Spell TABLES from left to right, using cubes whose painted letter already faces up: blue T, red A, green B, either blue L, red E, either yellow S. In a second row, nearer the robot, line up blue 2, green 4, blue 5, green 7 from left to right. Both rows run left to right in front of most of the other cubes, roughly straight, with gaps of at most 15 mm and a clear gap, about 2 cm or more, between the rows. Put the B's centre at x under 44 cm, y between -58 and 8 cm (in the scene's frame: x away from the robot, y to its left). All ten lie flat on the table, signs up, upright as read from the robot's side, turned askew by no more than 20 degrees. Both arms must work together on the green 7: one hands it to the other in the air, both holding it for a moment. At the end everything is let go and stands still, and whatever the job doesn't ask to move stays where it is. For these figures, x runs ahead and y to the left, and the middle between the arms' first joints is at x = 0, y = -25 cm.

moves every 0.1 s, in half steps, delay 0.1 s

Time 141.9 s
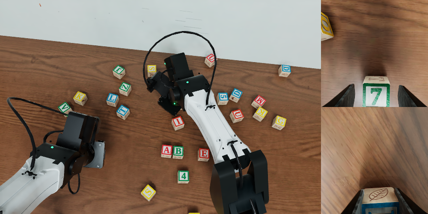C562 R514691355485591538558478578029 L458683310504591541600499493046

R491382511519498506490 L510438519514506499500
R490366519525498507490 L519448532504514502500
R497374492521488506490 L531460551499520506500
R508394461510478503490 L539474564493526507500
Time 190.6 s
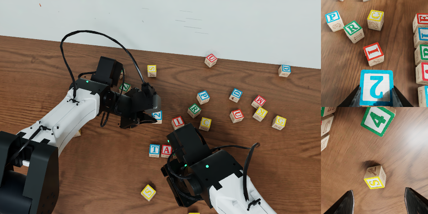C562 R512672283474596510550522416049 L501674330577563504500505400029

R447512495506480481500 L429484437506508499490
R455514497506478481500 L431488437506508499490
R466514498504480481500 L436492440506506497490
R476510500505484487500 L453492455506506497490
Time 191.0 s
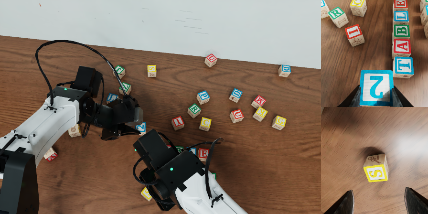C562 R502675281482598507563517424049 L490674321577564501498505400029

R484508504505484489500 L464500461506506497490
R492508505503486490500 L470504467506506497490
R492508505503484490500 L470508467
R494508503503486492500 L473506471
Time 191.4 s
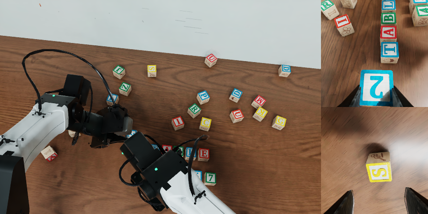C562 R499678281487599506569514429049 L485676316577564500495506400029

R494504503503488494500 L477500474
R496502504503490494500 L481498476
R496502504501492494500 L484496478
R496502502501492494500 L484496480502502498490
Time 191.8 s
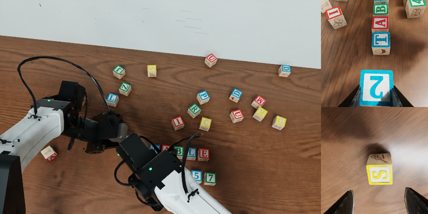C562 R499679281489599506574512433049 L482679313577564499494506400029

R494502503502492496500 L484496482
R494500503504492496500 L484496484
R496500502502494496500 L486496485
L490494485
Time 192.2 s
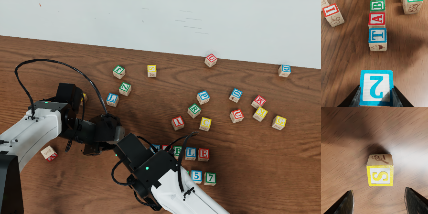C562 R498680281491599505576511436049 L480679312577564499492507401029

L493492487
R500496502 L495492486
R500496502 L495492486
R498496502 L495492486
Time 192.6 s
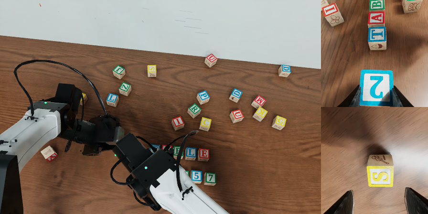C562 R498680281491600505577510437049 L480680312577564499492508401029

L495492490
L497492494
L500496496
hold
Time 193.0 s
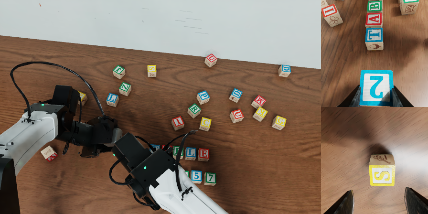C562 R498680281492599506577510437049 L479678311577564499493508401029

hold
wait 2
R502520498498500498500 L502520500496500500490
R502534496493500495500 L506534497492502501490
R503538492493500493500 L506540495490502501490
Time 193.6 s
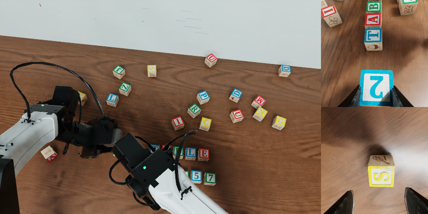C562 R498681281493600505577509437049 L479679310577563499493507401029

R501536494493500495500 L506550495488502501490
R500528498 L506554497488500501490
R502526500498502498500 L506550499490500501490
R504524498496502496500 L506546497490500501490
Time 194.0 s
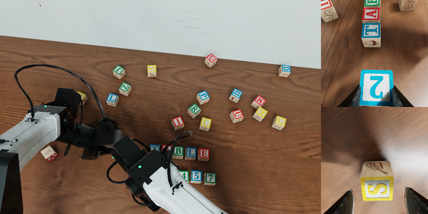C562 R498686280496600502578504437049 L479682310577563497493505400029

R506522495 L504542496490500501490
R502522498 L504544496490500501490
R500518502 L504544496490500501490
R500520502498502498500 L506546495490500501490
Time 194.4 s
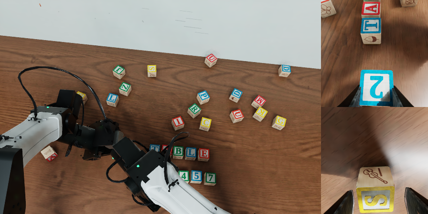C562 R498689280498600500578502437049 L479685310577563497493503400029

R502518500 L506540495490500501490
R500512500 L504534496492500501490
L504530496492500501490
L504528496492500501490
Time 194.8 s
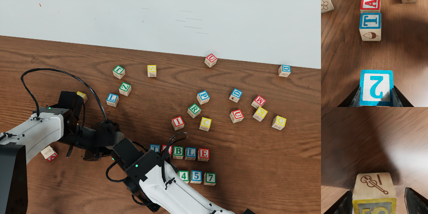C562 R499692279499600498578500437049 L479687310577564496493502400029

L506528495492500501490
L506528495494500501490
L504522498
L504512496
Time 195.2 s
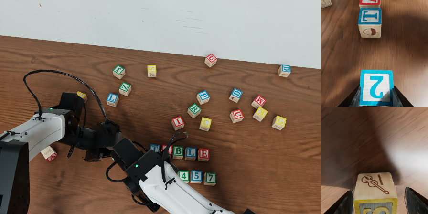C562 R498692280499600498578500437049 L479689310577563495493501400029

L504506498
L504502498
hold
hold
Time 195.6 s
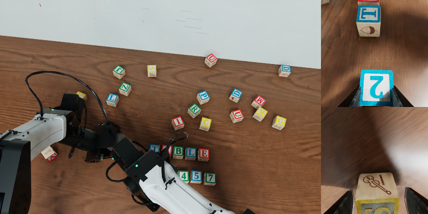C562 R498692280498600499578500437049 L479690310577563494493499400029

hold
hold
R502500500500500500470 L500500500500502500520
R502500500500500500470 L498500500500502500520
R502500500500500500486 L500500500500502500513
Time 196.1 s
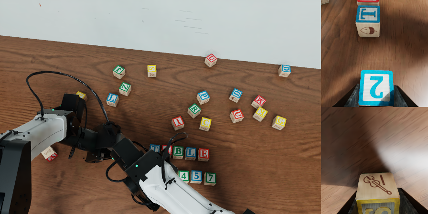C562 R498691280498600499578501437031 L480690310577563494493499400041

R502500498500500500491
R502500498500500500491 L500498504
R504500498500500500491 L500498504
R504500498 L500498504
R504500498 L498496504
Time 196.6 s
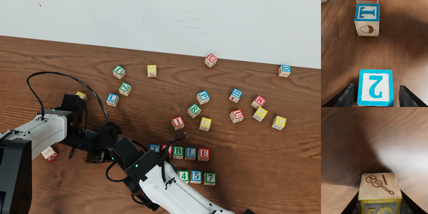C562 R498691280498600499578501437029 L480691310577563494493499400048

R502476498502500504490 L501496506
R502452500507500507490 L501496506
R500426500511500511490 L501472508506498499500
R498402502516500514490 L501450506510498499500
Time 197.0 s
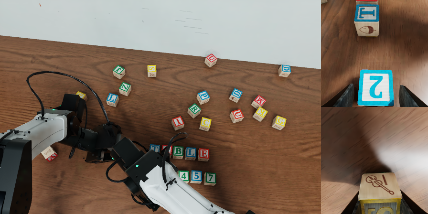C562 R498690280497600501578503437029 L480691310577563494492499400048

R500404502516500514490 L501422506516498498500
R500414502516500514490 L501398510522500498500
R525438511509514509490 L501398508524500498500
R551454523501530506490 L501410508524498498500
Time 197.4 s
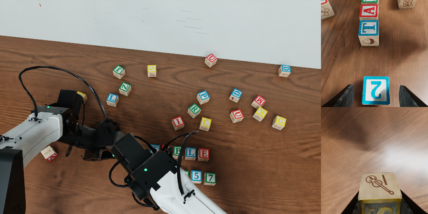C562 R497677281490599509577513437029 L480682310577563496492504400048

R572468533496542502490 L501438506509490505500
R581474542498548504490 L498460502491480513500
R556474532501536506490 L498480500485480514500
R557474530501532506490 L496486504484476516500
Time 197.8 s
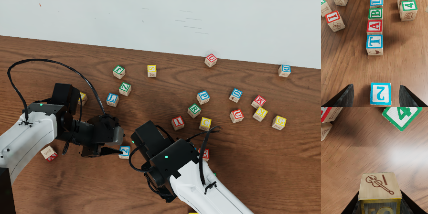C562 R508674286492599509563512423029 L480675310576565500495506400048

R564478532500532504490 L493484507484474518500
R566478533500532504490 L493482507484474518500
R568478535501532506490 L493480509486472520500
R570480537501532506490 L493480511486470520500
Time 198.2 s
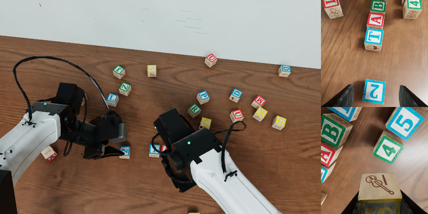C562 R518674292494599509549511414029 L480676310571570500505494400048

R570480539501532506490 L493480509486470520500
R569482541501534506490 L493482509486468520500
R567484545501534506490 L493482509486466522500
R559488544501532506490 L493482509488468519500
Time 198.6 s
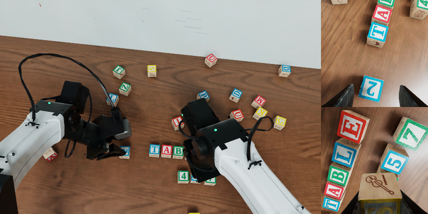C562 R531673297496599509533510406029 L481677310565576500518485403048

R561504542499534506490 L491482511486464522500
R556514538499536506490 L491484511486464522500
R548512533499532506490 L491482513490466519500
R536516533501530506490 L491484511494468519500
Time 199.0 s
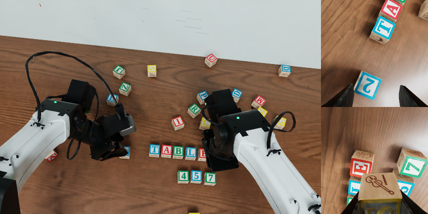C562 R542675302497600509515509402029 L481678310558581500533477408048

R523516532503528506490 L489484511494468517500
R521518528503526506490 L491482509496472517500
R519518524501524506490 L491480511497474514500
R516512518500520504490 L491478513501480512500
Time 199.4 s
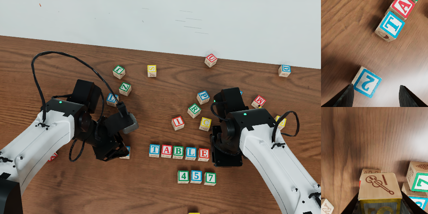C562 R546678305498600509502509400029 L481679309552585501545474415048

R509508513500512504490 L491480513498472516500
R503500512500508504490 L493484511494464521500
R503498510500504504490 L493488511492454523500
R503498510 L491490511491450525500
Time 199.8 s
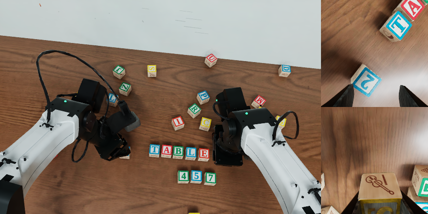C562 R547679306498600509497509400029 L481679309546589501556473422048

R503498510 L487490511491446527500
R501498508 L488490515493444527500
R499498506 L485492514493442527500
R498498502 L485494514493442529500
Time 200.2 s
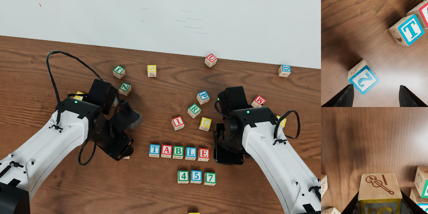C562 R548679307497600510496509401029 L482680309535594503574474438048

L483496514495442529500
L484502516497442528500
L481506514497440528500
L481506512497440528500
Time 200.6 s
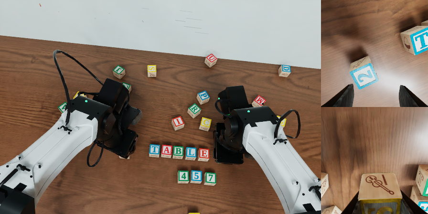C562 R547679308496599510495510401029 L482679310523597506589481459048

L481504512499440528500
L481502514503440530500
L479500514504454524500
L480498516506468517500
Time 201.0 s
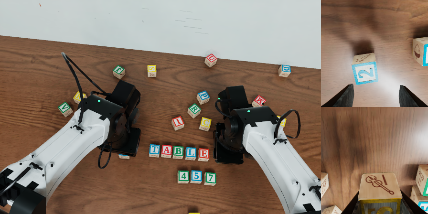C562 R547679308496599510495510401029 L482680309511599506598490482048

L479496514507480511500
L483496514507488509500
L483496510505490510500
L485496510505492510500
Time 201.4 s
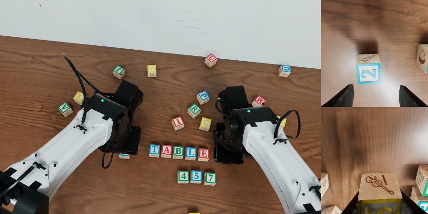C562 R547679308496599510495510401029 L482681310507600507599493491048

L489496509505494508500
L493498507504496504500
L496498504
L498500500
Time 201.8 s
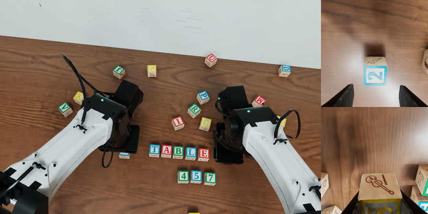C562 R547679308496599510495510401029 L480680311504600509600497494048

hold
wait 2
R500518500496502498490 L499518494494502503500
R500534500494502499490 L499534492490502503500
R500538498492502499490 L499538492490502505500
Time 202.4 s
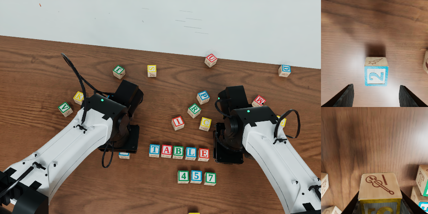C562 R547680308496600509495509400029 L480681311503600508600497494048

R500538498492502499490 L499540492490502505500
R500532500 L501534494492502503500
R500528500496500498490 L502532496494502503500
R500526498 L502530498494502503500
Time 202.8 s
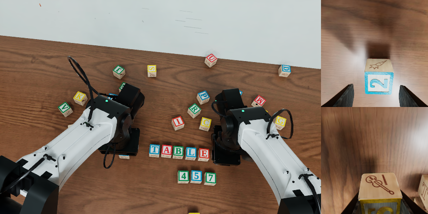C562 R548686307497600505495505400029 L479686310501600503600499494048

R500522498 L504526500
R500522498496502498490 L504524502
R500524496 L504522504
R500526496494502499490 L504524504
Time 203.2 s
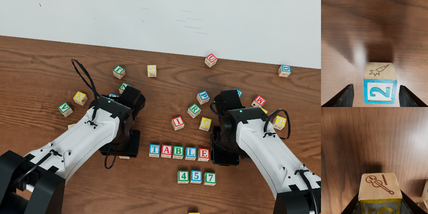C562 R548688307497600503495503400029 L479689310500600501600500494048

R500518498 L504524500
R498512500 L502520498
R498504502 L502516496
R498504502 L502514496
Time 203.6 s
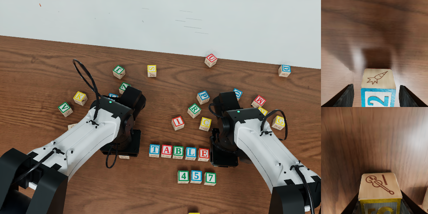C562 R548691307498600501495501400029 L480690311500600502600500494048

R498504502 L502514496
R498504502 L502512496
R498504502 L499512494
L499508494
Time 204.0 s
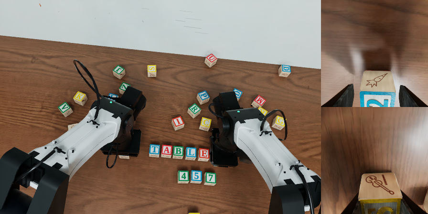C562 R548691307498600501495501400029 L480691311500600502600500494048

L499506494
L499506492
L497506494
L498504496
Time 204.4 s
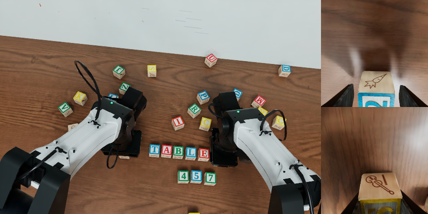C562 R548691307498600501494501400029 L480692310500600502600500494048

hold
hold
hold
R500500500500498500522 L500500500498500500471
R502500500500498500522 L500500500498500500471
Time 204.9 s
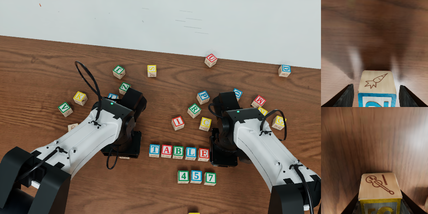C562 R548691307498600501494501400033 L480692310500600501600500493041

R500500500500498500514 L500498500500498500486
L500498502500500500490
L500498500500500500490
L500498500500500500490
R500488500504500500500
R500476502
R500464500508500501500 L502474504504498498490
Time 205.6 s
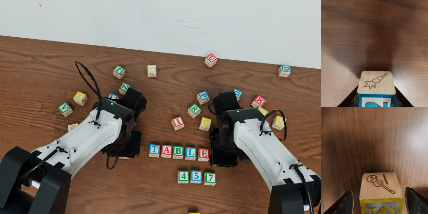C562 R548691307498600501494501400050 L480692310500600501600500493029

R500452504510500501500 L503450506510498495490
R500440502512500501500 L503424508515500492490
R500430502516500502500 L505398512521498490490
R500424504516500502500 L505388514525500487490
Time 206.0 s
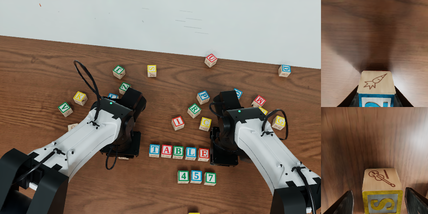C562 R548689308497600503494503400050 L479689309500600502600500493029

R500426500516500502500 L507396513525500487490
R500434498514500501500 L511422509519516492490
R500440498514500501500 L513442505514532497490
R502442496512500501500 L520456500510544499490
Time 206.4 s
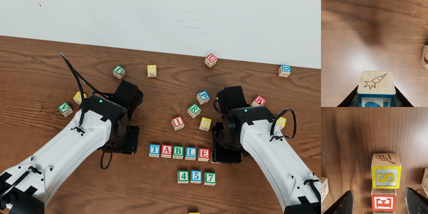C562 R547681309496599510494510401050 L480678310503600509599497490029

R503442494512500501500 L530456501512552499490
R514448484506502499500 L540454500512556499490
R526452475500504500500 L544454497512558499490
R537456470496506498500 L552456493512558499490
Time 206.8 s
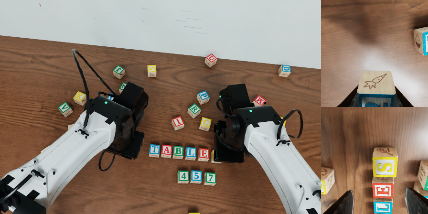C562 R548677308496599511494511401050 L483677307503600508594499466029

R544456473496508500500 L555460490512558499490
R544456475498508500500 L563462485510558499490
R544458475500506500500 L565464483510556499490
R544462473498506500500 L569470483510556499490
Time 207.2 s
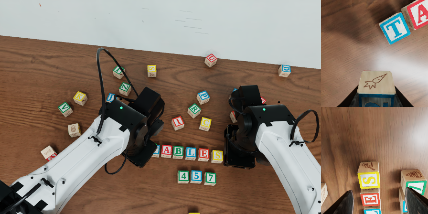C562 R554675303498600504489504401050 L491675303505600507580501440029

R545466469496506498500 L568478481508554501490
R530470479 L568486479506554501490
R517472490 L566492479506554501490
R508472495508498499500 L560498482506554501490
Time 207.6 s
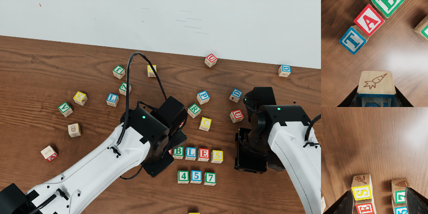C562 R559674299498600499485499401050 L502674298506600507560502420029

R508472495508498499500 L555498484506552501490
R508472495508500499500 L538496494506538501490
R507474493 L532496497506538499490
R507480493 L528498501506536499490
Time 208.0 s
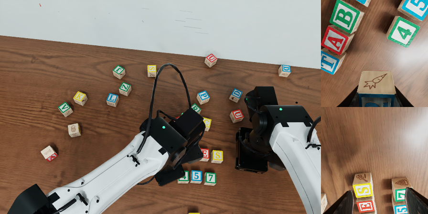C562 R560672299498600501486501401050 L509676294505600506539503408029

R505492493 L528498501506536499490
R503504492 L528498501506536497490
R501508492 L527498505506536497490
R501508492 L527498507506538495490
